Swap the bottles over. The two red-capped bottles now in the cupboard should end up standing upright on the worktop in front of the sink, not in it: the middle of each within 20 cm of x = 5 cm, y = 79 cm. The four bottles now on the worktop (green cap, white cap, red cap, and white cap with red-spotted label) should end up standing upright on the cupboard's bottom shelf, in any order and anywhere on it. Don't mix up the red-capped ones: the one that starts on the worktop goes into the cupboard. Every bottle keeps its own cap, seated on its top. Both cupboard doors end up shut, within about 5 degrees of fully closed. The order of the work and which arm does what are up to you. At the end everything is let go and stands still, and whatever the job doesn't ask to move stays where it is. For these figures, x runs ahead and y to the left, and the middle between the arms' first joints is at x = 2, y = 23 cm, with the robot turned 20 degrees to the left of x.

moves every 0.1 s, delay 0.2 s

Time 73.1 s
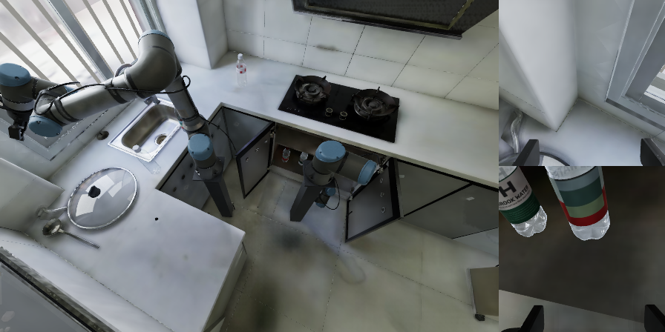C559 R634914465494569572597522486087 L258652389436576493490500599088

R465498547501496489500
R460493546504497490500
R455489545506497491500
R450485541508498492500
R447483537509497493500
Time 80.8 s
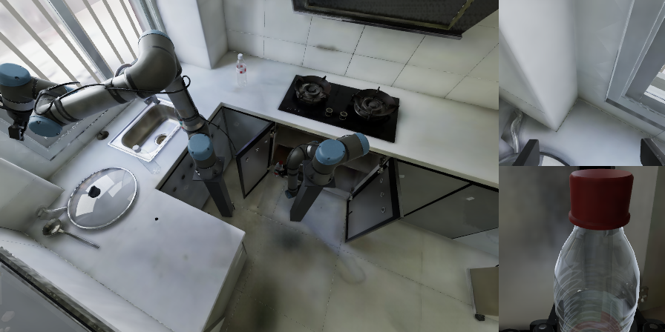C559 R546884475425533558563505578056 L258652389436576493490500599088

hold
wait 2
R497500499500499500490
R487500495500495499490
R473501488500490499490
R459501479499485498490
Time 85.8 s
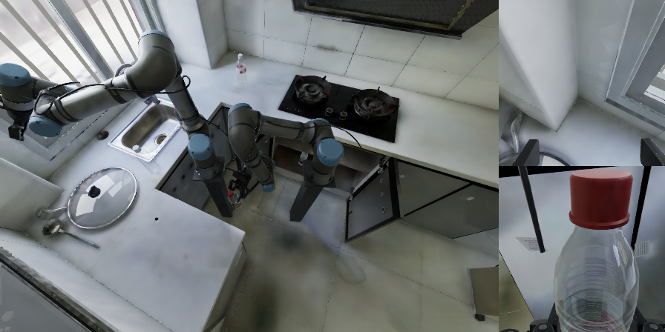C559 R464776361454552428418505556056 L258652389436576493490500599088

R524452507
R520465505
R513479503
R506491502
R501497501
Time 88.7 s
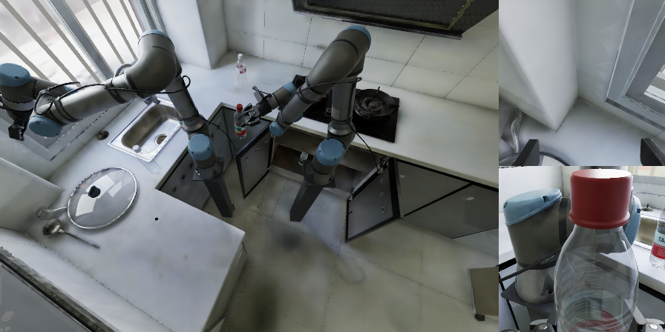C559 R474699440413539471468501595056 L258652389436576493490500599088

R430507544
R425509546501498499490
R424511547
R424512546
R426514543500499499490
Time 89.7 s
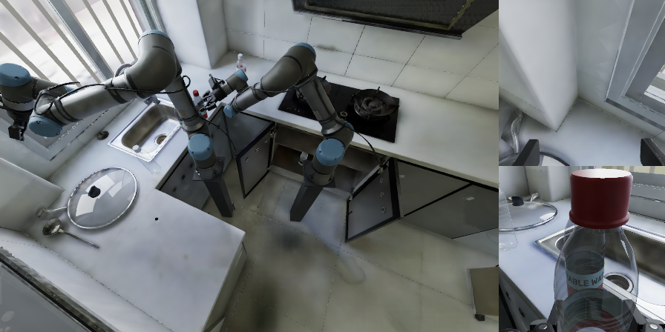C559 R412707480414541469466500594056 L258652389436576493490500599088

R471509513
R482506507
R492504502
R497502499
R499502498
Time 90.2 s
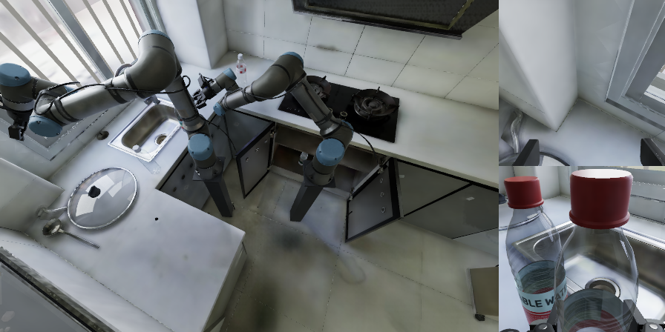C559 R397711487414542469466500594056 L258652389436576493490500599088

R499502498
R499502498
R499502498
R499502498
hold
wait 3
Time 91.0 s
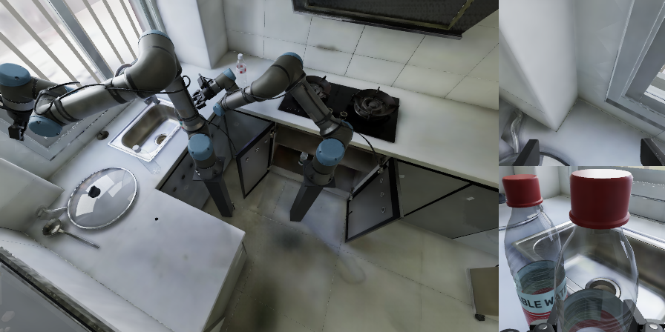C559 R397711487415542469466500594056 L258652389436576493490500599088

R500501500
R500502500
R500503500
R500503500
R500503500
R500502500
R500502500
R500502500
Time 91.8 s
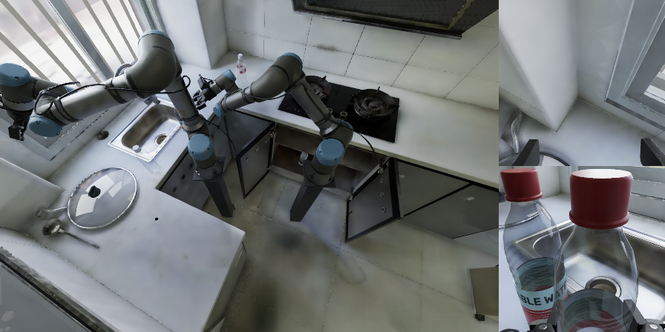C559 R397713487415542469466500594056 L258652389436576493490500599088

R500503500
R500503500
R500502500
R500501500500499499532
R500500500500499499532
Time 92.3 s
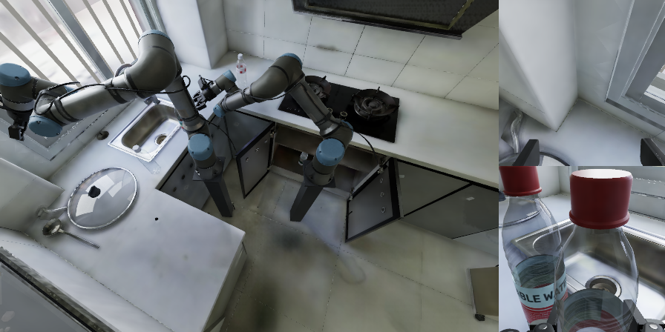C559 R397714487415542469466500594056 L258652389436576493490500599088

R500500501500500499532
R500499501500500500525
R500499501500500500512
hold
hold
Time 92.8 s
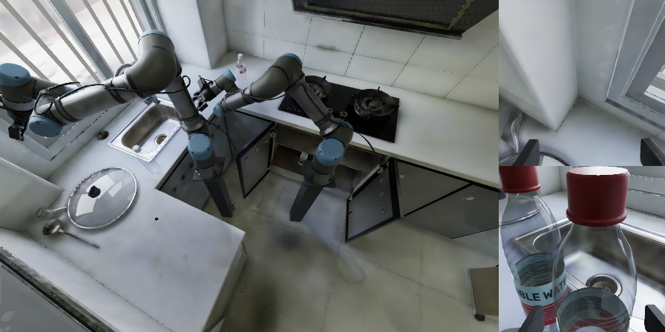C559 R397714487415543469465500594087 L258652389436576493490500599088

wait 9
R507500504500501500500
R524503516499505499500
R551507530498509497500
R576511541497513496500
R597512545496516495500
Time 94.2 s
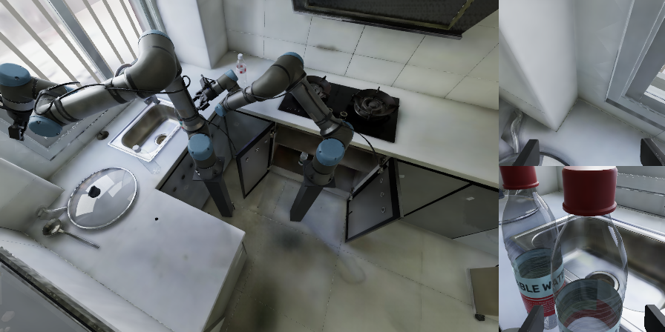C559 R402715490415543471469501595087 L258652389436576493490500599088

R611514542495518495500
R619513534495519494500
R619513522495519495500
R612511512495518495500
R597510503495516496500
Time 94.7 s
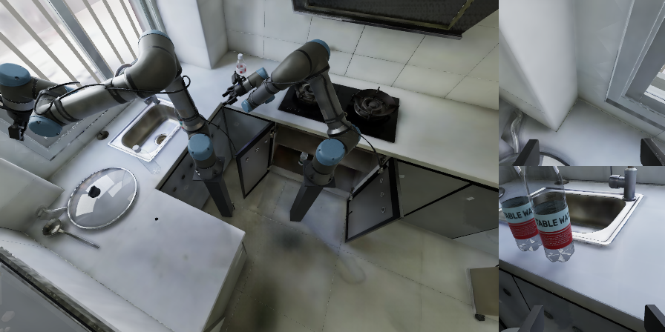C559 R449721508413549491495509599087 L258652389436576493490500599088

R575507498496512497500
R547504496498508499500
R520502498499503499500
R504501499
hold
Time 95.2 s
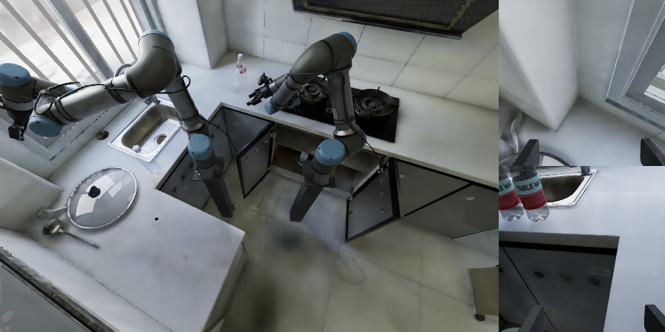C559 R485724510415553506516515598087 L258652389436576493490500599088

hold
hold
R499499512502503500500
R498495546505512500500
R498489588509522500500
R503481618511531501500
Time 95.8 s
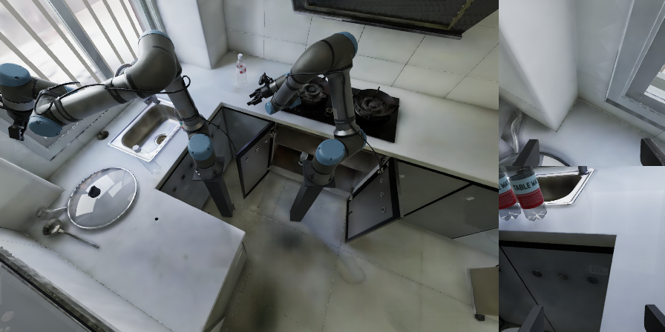C559 R486724513416553509519513597087 L258652389436576493490500599088

R510472622512534503500
R515469606510531506500
R514477570507521505500
R507491531503509503500
R502500507
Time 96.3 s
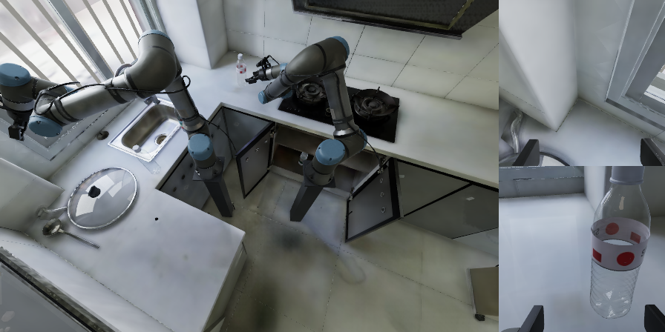C559 R489712561428544554560500580087 L258652389436576493490500599088

R500502500
hold
R501502500
R501502500
R501502500
R500502500
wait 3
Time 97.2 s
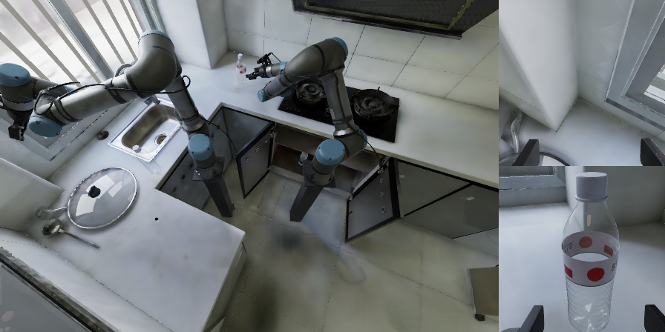C559 R490711566430542558564500577087 L258652389436576493490500599088

hold
R490502509
R467507528
R447512543
R450512537
R474507518
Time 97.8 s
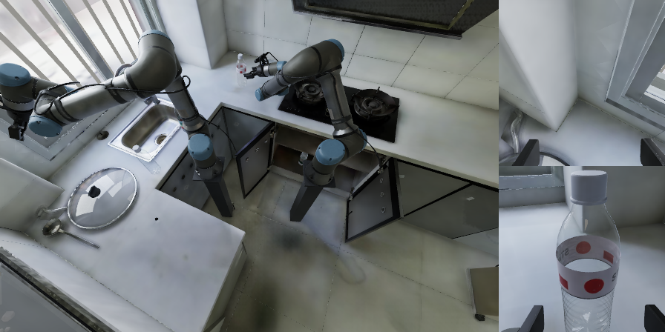C559 R483712572430542558564500577087 L258652389436576493490500599088

R492502503
R498500499
hold
hold
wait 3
R500500500500500500460
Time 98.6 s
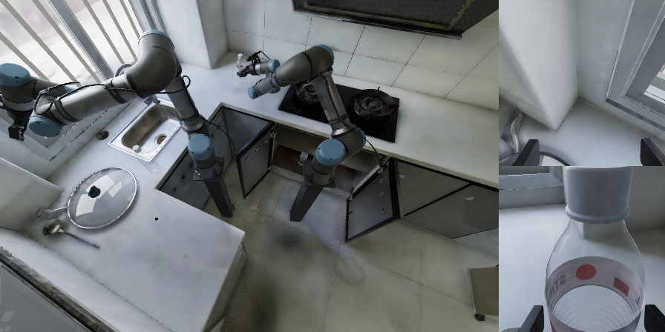C559 R474715579430543558564500577087 L258652389436576493490500599088

R500500500500500500460
R500500500500500500460
R500500500500500500460
R500500500500500500460
R500501499500500500460
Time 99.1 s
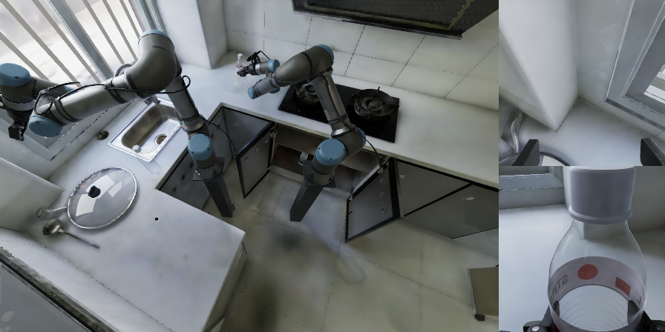C559 R474715579430542558564500577063 L258652389436576493490500599088

R500501499500500500460
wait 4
R500495500
R500489500
R500483500
R500478500
R500481500
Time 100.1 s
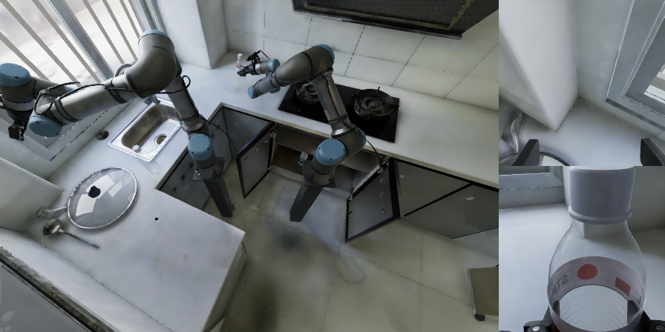C559 R474714579431543558564500577063 L258652389436576493490500599088

R500488501
R499493501
R499495501
R500495501
R500495501
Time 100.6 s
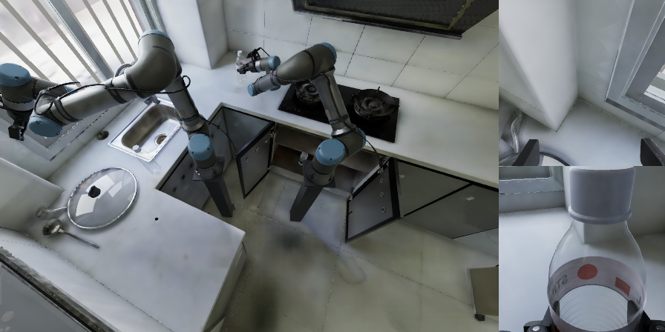C559 R474710579430543558564500577063 L258652389436576493490500599088

R500495501
R500495501
R500495501
R500495501
R500496501
R500497501
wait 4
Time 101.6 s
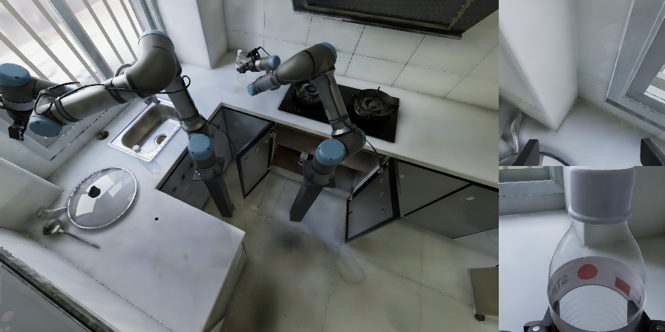C559 R474708579430542558564500577063 L258652389436576493490500599088

R495500492500499500490
R481500471500494499490
R461499438500486499490
R444498403499478499490
R438496373499473500490
R440495348499469500490
R464496397500479500490
R473496386500477500490
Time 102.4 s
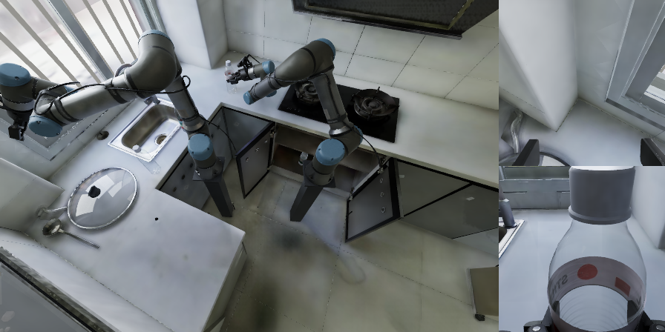C559 R453707541417543535539500592063 L258652389436576493490500599088

R483496362500473500490
R485496376499476500490
R499494379500476501490
R513494366499473502490
R513496381499476501490
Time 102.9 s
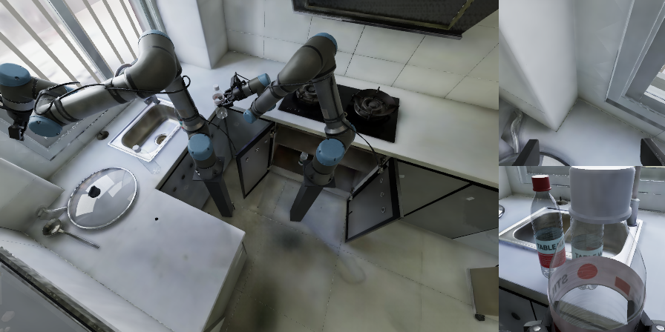C559 R443705485410543501502501600063 L258652389436576493490500599088

R524495395499478501490
R535495391499476502490
R532495403499479502490
R534496423499483502490
R538497429499484501490
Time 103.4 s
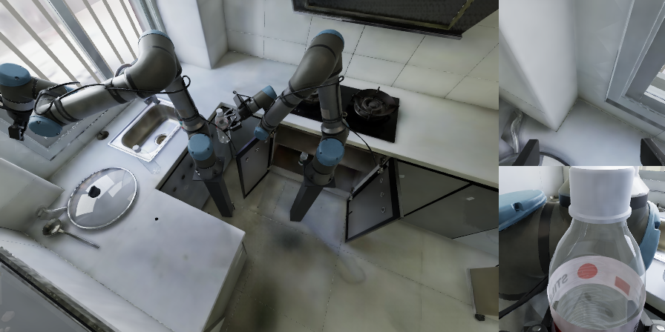C559 R453702430415540465462501593063 L258652389436576493490500599088

R545496419498481501490
R529497454499488501490
R513500480499495501490
R504501495
R501502499
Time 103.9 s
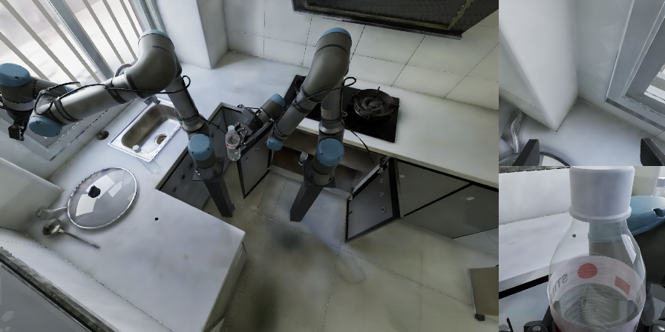C559 R468700402424538446443502582063 L258652389436576493490500599088

R501502499
R501502499
R501502499
R500502499
R500502499
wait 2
R498506492501498499490
R494520472501492498490
R490539444502485497490
R491556418502478496490
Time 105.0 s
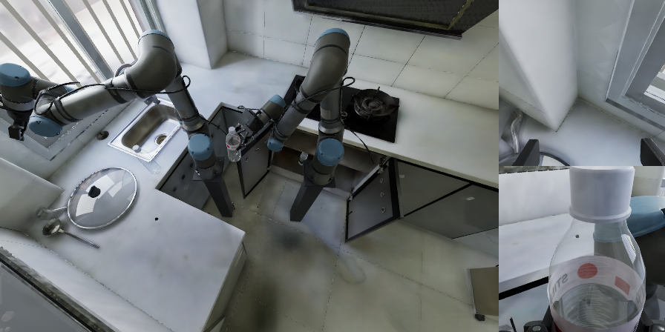C559 R468701399426538445441502581063 L258652389436576493490500599088

R499567400504474496490
R512573392504472496490
R526573395504473497490
R535566409504475498490
R536553430504480498490
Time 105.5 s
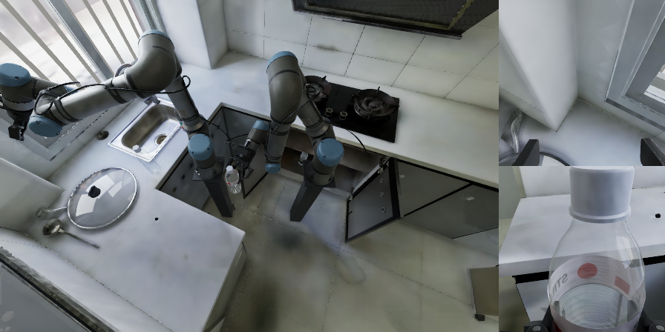C559 R468728359452545424416502554063 L258652389436576493490500599088

R526534456503487499490
R512515481501494499490
R502504496
hold
hold
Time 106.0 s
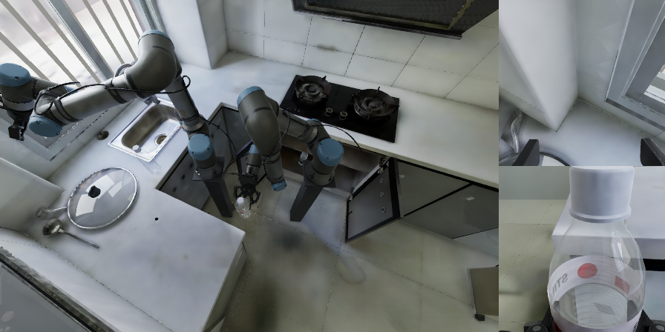C559 R479746335473549417406503533063 L258652389436576493490500599088

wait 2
R498502500
R493509500
R485521500500502500490
R478534500
R473546501501503499490
R470557502501503499490
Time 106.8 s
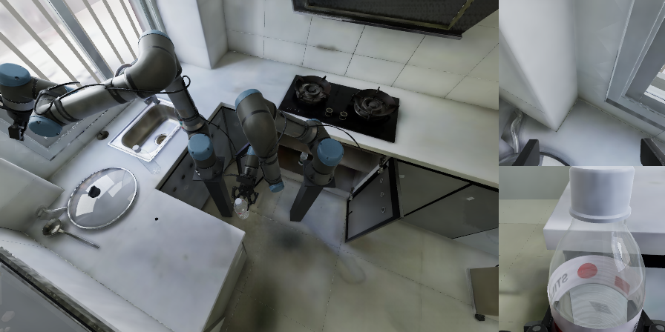C559 R475751335472549417406503533063 L258652389436576493490500599088

R469569504501505499490
R470579506500505499490
R475589509500505499490
R482596512501505499490
R490603515501506499490
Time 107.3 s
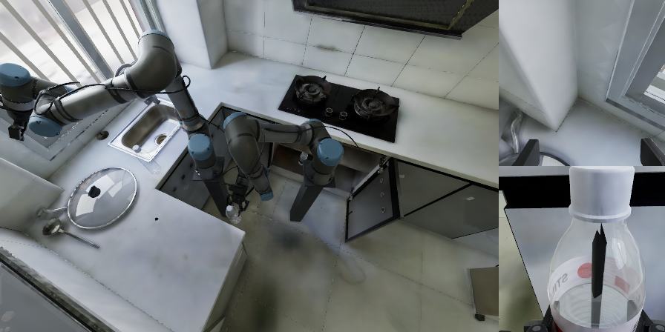C559 R461780336467550420408503539063 L258652389436576493490500599088

R499606518501506499490
R510607520500506499490
R520606521501505499490
R530603522501505498490
R538597523501505498490
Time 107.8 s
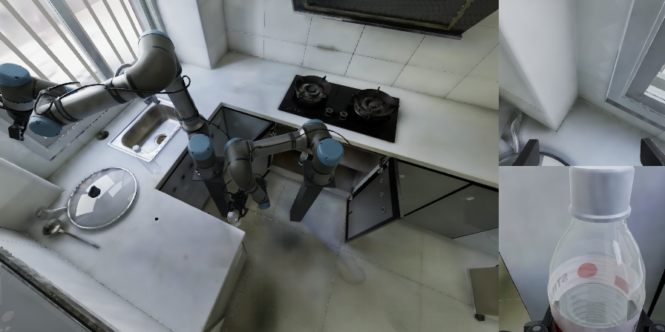C559 R459827344461551423412503547063 L258652389436576493490500599088

R545589523500506499490
R549580522500505499490
R551570521500505499490
R550559519500504499490
R547549516500504499490
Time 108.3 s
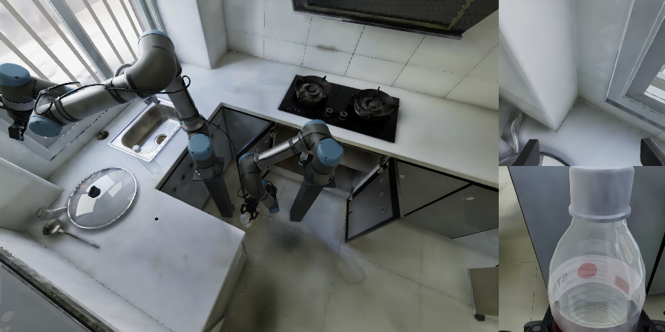C559 R477869353456552427416505554063 L258652389436576493490500599088

R540538512
R531527509501502500490
R520516506
R510507503
R503502500
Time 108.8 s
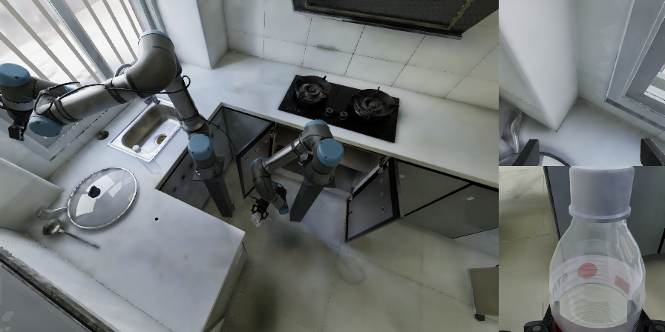C559 R495887359453552429419505558063 L258652389436576493490500599088

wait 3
R500500503500501499490
R497500513499505500490
R492500528499511501490
R487500543499516502490
R487500557499521502490
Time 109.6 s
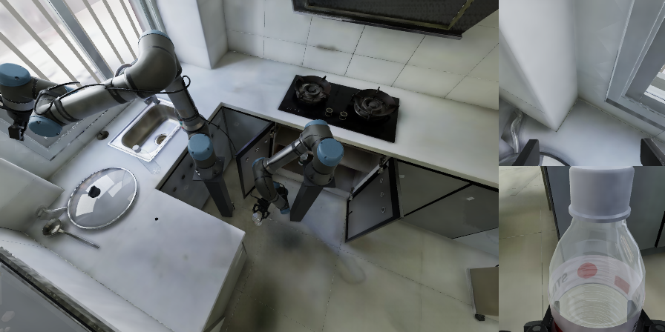C559 R496889363450552431421505561063 L258652389436576493490500599088

R489499570499525502490
R494498582499529503490
R501498591499532504490
R510497597499534504490
R521497600499535505490
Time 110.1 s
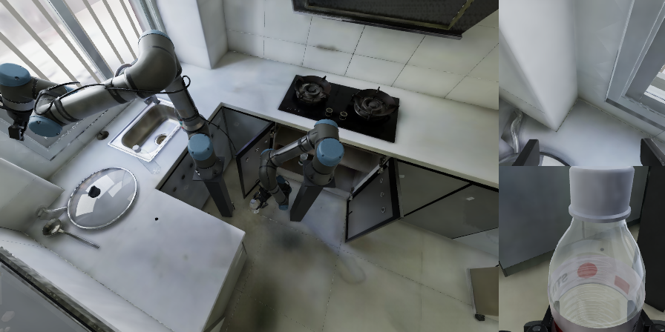C559 R491888392426549454449503586063 L258652389436576493490500599088

R532496600499536505490
R544496598500537505490
R554495592500536505490
R561494584501535505490
R566494574501533506490
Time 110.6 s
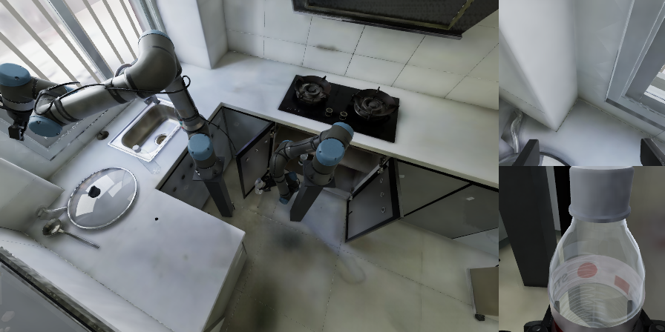C559 R504886437409542501503503600063 L258652389436576493490500599088

R567494563501530505490
R566495552501527505490
R560495540501524504490
R552496530501520503490
R540496521501515502490
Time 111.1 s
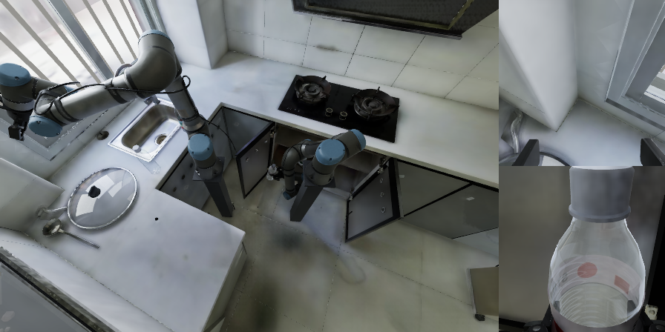C559 R534884468418534545549503587063 L258652389436576493490500599088

R525498512501509502490
R511499505500504501490
R504500501
hold
hold
